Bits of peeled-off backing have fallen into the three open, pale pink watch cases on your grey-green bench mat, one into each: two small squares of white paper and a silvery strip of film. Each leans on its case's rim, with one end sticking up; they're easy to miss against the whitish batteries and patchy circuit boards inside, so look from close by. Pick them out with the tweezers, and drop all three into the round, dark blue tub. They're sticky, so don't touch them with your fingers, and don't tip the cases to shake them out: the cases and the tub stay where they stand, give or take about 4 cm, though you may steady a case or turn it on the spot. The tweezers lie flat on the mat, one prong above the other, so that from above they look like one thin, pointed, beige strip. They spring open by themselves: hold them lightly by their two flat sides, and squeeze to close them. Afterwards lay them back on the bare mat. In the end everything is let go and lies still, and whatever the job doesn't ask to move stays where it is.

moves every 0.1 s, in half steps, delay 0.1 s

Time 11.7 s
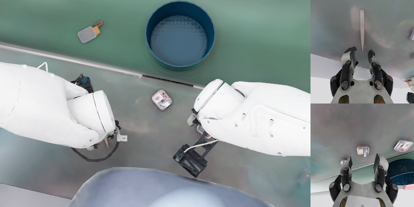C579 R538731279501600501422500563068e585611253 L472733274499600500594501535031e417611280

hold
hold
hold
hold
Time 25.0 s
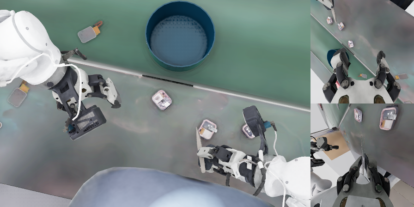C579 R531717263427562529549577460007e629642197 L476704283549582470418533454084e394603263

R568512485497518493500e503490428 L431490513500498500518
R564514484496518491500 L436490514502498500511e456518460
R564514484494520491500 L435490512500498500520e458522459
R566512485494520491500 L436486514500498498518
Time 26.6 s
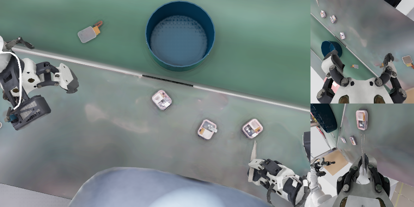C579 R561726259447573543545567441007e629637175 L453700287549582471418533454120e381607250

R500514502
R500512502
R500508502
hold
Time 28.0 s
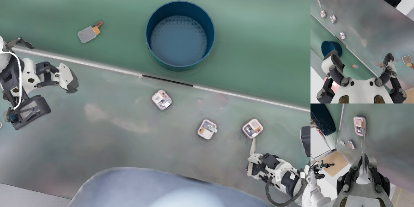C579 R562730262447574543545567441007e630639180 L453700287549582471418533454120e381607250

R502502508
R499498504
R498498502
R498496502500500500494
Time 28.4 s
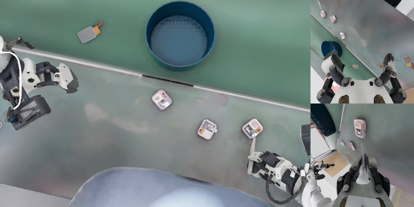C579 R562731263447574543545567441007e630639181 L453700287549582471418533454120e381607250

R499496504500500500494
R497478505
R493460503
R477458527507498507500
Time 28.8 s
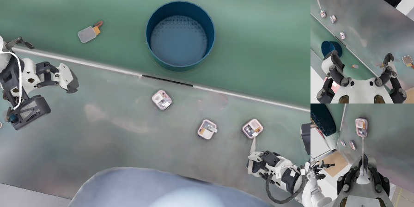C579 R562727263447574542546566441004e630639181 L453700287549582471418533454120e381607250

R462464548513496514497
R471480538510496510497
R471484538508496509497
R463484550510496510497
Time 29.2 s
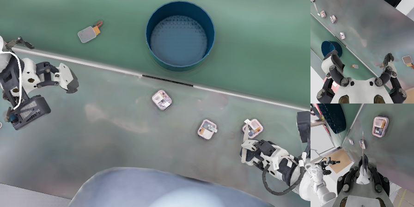C579 R556722271441567546542573446004e630640185 L453700287549582471418533454120e381607250

R456482557512496512497
R458484555510496512497
R458486555510494512497
R458486555510494510497
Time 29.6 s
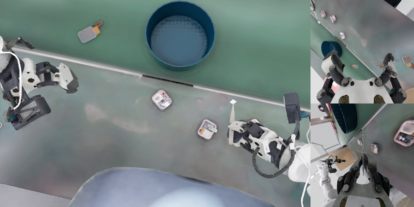C579 R546718283433556549536582455004e629644197 L453700287549582471418533454120e381607250

R456490555510496510497
R454490558512496512497e483534550
R457494553510496512497e480536547
R457494553510494512497
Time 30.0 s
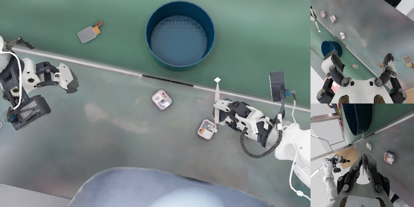C579 R537715295428546552530588463004e626649208 L453700287549582471418533454120e381607250

R455496553510494512497
R459496551510496512497
R473500532505498507497
R481500526503498506497
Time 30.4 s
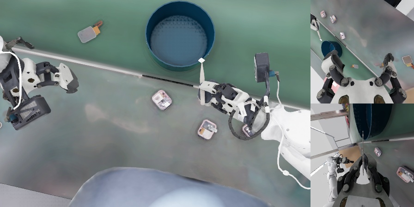C579 R530715304423537552524592470004e622654217 L453700287549582471418533454120e381607250

R479496526505498507497
R479498526505498505497
R483500519503498504497
R487498517503498504497
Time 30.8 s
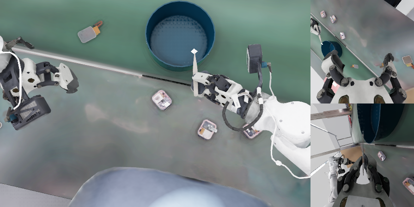C579 R526714309421532552521594474004e619657221 L453700287549582471418533454120e381607250

R490498514503500504497e491516506
R490500512503500504497e491516504
R492502510
R492500510502498502497
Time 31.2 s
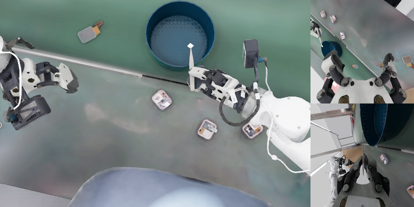C579 R524714311420529552519595475004e617659222 L453700287549582471418533454120e381607250

R492498510
R493500507500500502497
R496500503
hold
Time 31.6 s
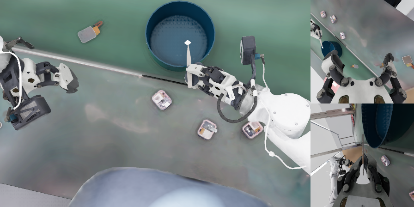C579 R523714313419528552518596476004e616660224 L453700287549582471418533454120e381607250

hold
hold
R500498500500500500514
R500500500500500500505
hold
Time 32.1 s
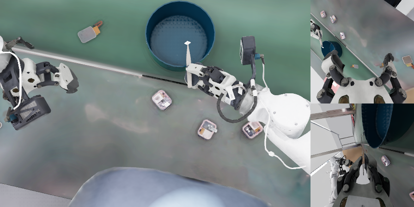C579 R523714313419528552518596476011e616660224 L453700287549582471418533454120e381607250

hold
hold
hold
hold
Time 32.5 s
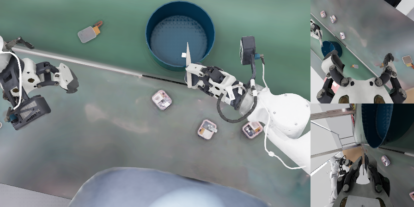C579 R523714313419528552518596476007e616659223 L453700287549582471418533454120e381607250

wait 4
R511502471498496498500
R524504445497492494500
R532508435494490491500
R530506435495492493500
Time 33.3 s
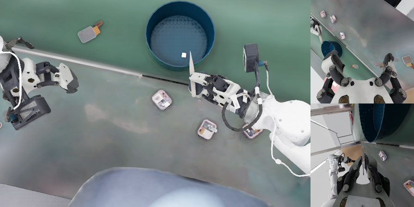C579 R526715304418532548522594475007e620657218 L453700287549582471418533454120e381607250

R530506435497492493500
R528508436495492493500
R531506437495492493500
R530508435494490491500
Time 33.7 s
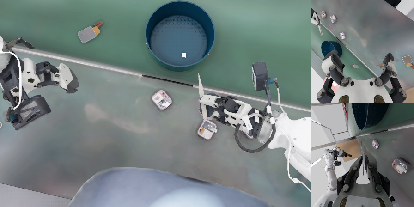C579 R532716291417537541528592473007e625653209 L453700287549582471418533454120e381607250

R530510435494490491500
R528508436494490491500e513488451
R530510435492488489500e511488451
R529510437492488491500
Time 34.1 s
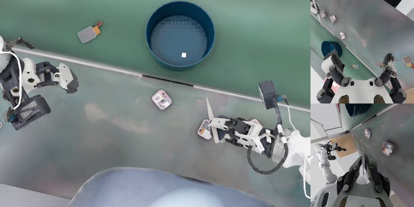C579 R538718277417545532537588471007e628649201 L453700287549582471418533454120e381607250

R529512437494488491500
R530514435492488489500
R529514439492490489500
R518508466497494494500
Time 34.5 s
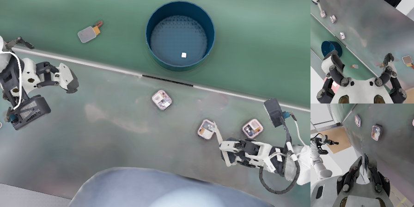C579 R544721265418552523546584470007e629646194 L453700287549582471418533454120e381607250

R513510471497494494500
R512514469497492493500
R513514471495494495500
R512510477495494497500
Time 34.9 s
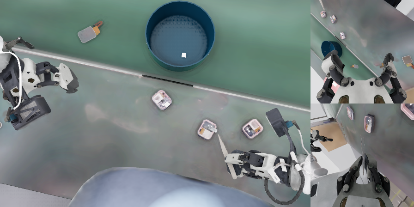C579 R546723259419556517550582470007e629644191 L453700287549582471418533454120e381607250

R508508486
R504512497
R500514502
R500516502
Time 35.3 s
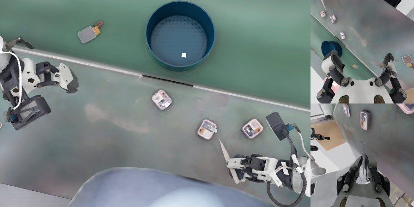C579 R547725258419557515551581470007e629645191 L453700287549582471418533454120e381607250

R498514502
R498514502
R498514502
R500512502
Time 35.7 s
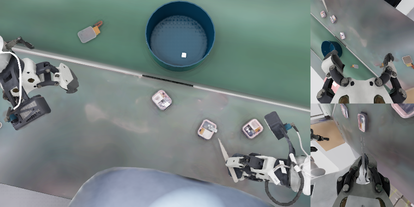C579 R547727259419557515551581470007e629646192 L453700287549582471418533454120e381607250

R500506500
hold
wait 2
R494510513
R491518526
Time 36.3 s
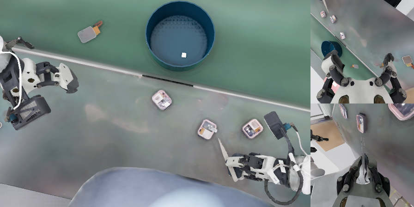C579 R547729260419557515551581470007e629647194 L453700287549582471418533454120e381607250

R492514524
R495508515
R496504511
R498504511
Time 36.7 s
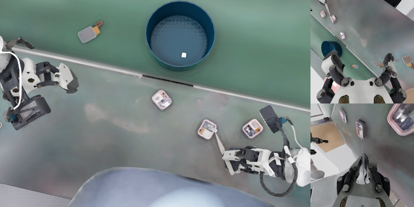C579 R546731263419557515551581470007e628649198 L453700287549582471418533454120e381607250

R498502509
R497502507
R499500504
hold
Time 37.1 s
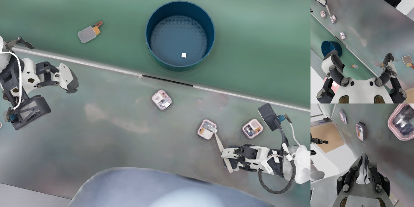C579 R545732264419557515551581470007e628649199 L453700287549582471418533454120e381607250

R500498502500502500494
R498496502500502500494
R498480502
R499462504
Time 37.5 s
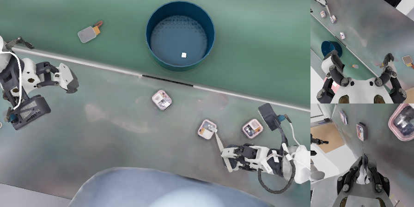C579 R545731264419557515551580470004e628649199 L453700287549582471418533454120e381607250

R485456527505502503500
R471460550508504509497
R477476537505502507497
R477482541505502507497
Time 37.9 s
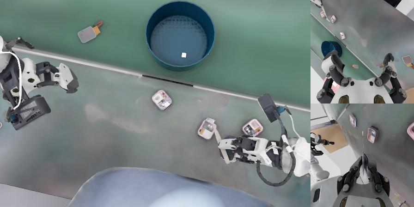C579 R541723270418554518548583471004e627649201 L453700287549582471418533454120e381607250

R469480553506504509497
R465478560506504509497
R465480560506504509497
R463480562506504509497
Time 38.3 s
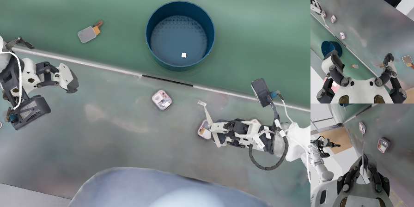C579 R535720281415548522541587473004e625653208 L453700287549582471418533454120e381607250

R466480557506504509497e482528532
R464482558508504509497e478530533
R462488558506504509497
R464490556506504509497
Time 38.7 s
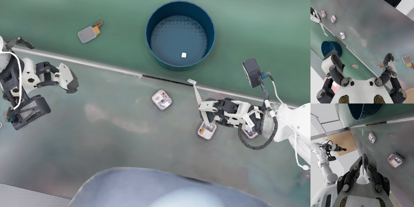C579 R529717292413542526536590475004e622657214 L453700287549582471418533454120e381607250

R465490560506504509497
R465492560504504509497
R466492555506504509497
R480496532503502506497
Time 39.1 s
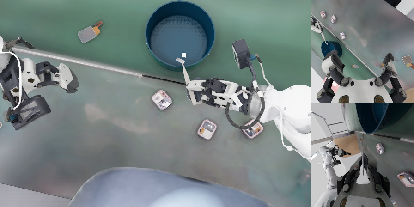C579 R521715305411534531528593479004e615661223 L453700287549582471418533454120e381607250

R483498526501502504497
R483498528503502506497
R481496528503502506497e480520512
R486498523
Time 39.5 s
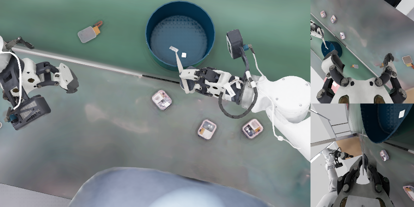C579 R518715310411531532525595480004e612664227 L453700287549582471418533454120e381607250

R489496516503502504497
R490496514
R492500512
R492498512
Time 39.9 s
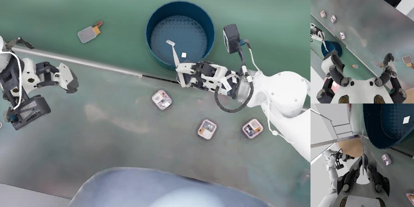C579 R516714313410529533524595480004e609666229 L453700287549582471418533454120e381607250

R492496514500500502497
R492496514501502504497
R496496509
hold
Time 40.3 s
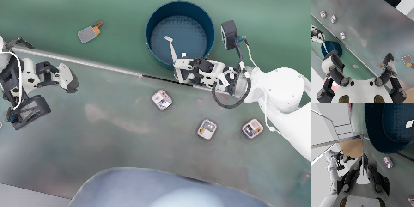C579 R515714315410528534522596481004e608667230 L453700287549582471418533454120e381607250

hold
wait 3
R498500500500500500514
R498500500500500500505
hold
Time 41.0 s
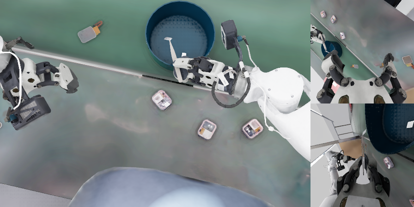C579 R515714315410527534522596480011e607667230 L453700287549582471418533454120e381607250

hold
hold
hold
hold
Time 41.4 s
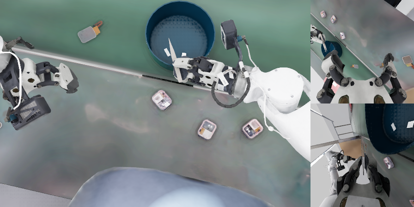C579 R515714315410527534522596480007e608667229 L453700287549582471418533454120e381607250

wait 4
R498500470497502494500
R495500440492504489500
R493502432492502491500
R493502432492502491500
R494504426490504490500
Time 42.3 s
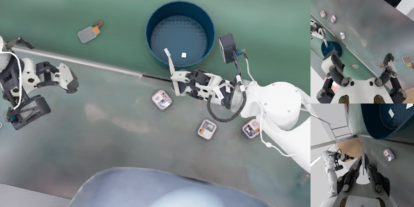C579 R514714304414536536528593474007e614664223 L453700287549582471418533454120e381607250

R493500430490502492500
R491504430490502490500
R492506428490504488500e518502458
R492506436490504492500e513506463
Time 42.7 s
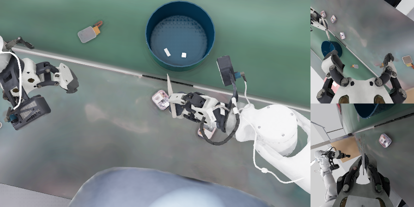C579 R512715290418546535535587466007e618662217 L453700287549582471418533454120e381607250

R493512442488506490500
R495520442485506487500
R493520444488504488500
R494524458490504490500
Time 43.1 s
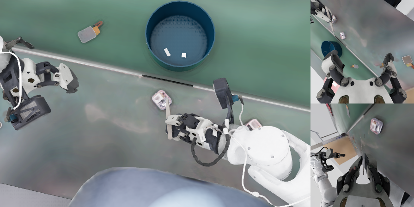C579 R511719279424556534540581457007e620663212 L453700287549582471418533454120e381607250

R496526468493504493500
R495524476493502495500
R496518480493502495500
R497514493
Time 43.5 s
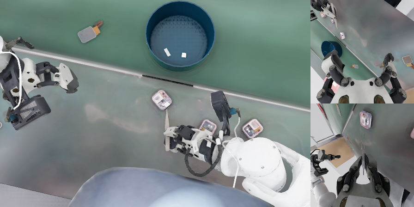C579 R511723275428561534543577452007e620664211 L453700287549582471418533454120e381607250

R498514498
R500514502
R500514502
R498514502
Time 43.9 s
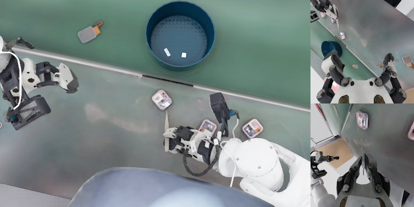C579 R511726275428561533543576452007e619665212 L453700287549582471418533454120e381607250

R498514502
R498510502
R500506500
Re498508492
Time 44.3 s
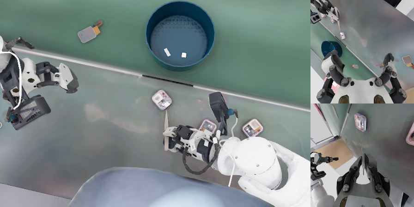C579 R511728276428561533543576452007e618666212 L453700287549582471418533454120e381607250

hold
hold
hold
hold
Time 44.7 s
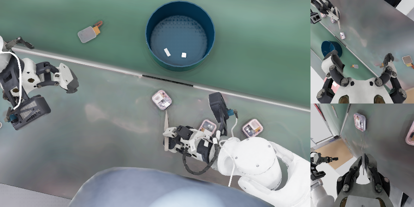C579 R511728276428561533543576452007e618667211 L453700287549582471418533454120e381607250

R502506510
R504510520
R504510520
R501506516
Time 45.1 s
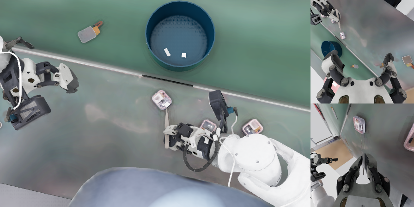C579 R511730278428561533543576452007e617667212 L453700287549582471418533454120e381607250

R500504512
R500504510
R502502508
R502502508
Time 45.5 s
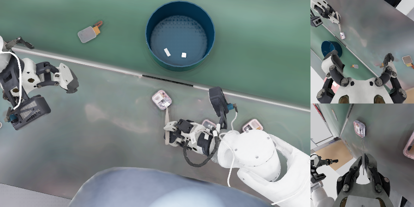C579 R511731280428561533543576451007e617668214 L453700287549582471418533454120e381607250

R501500506
hold
R498498502502500500494
R498496502502500500494
